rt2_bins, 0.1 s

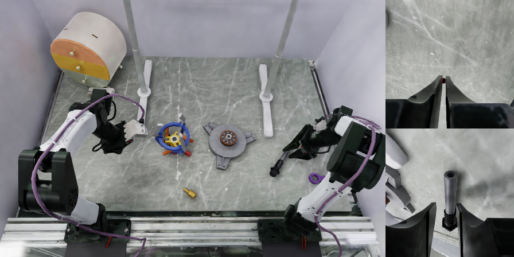R 275 -353 33, 26 42 -87, -54 -68 -50, 29. L 254 256 78, 7 -39 -92, -98 -21 2, 6. Camera -175 42 954, 51 -4 -86, -1 -100 4

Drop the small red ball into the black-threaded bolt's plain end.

0 128 128 128 128 128 128 170 128 128 128 128 128 128 255
